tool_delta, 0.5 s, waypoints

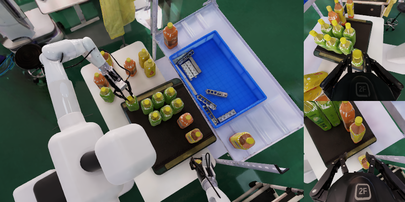R 283 1181 -24, 1 87 49, 100 0 -2, 65. L -136 1165 344, 51 70 -49, -71 2 -71, 31. Camera 1446, 0 96 27, 100 0 0

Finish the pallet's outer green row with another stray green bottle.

R439567469491492517501 L527526556479499516469
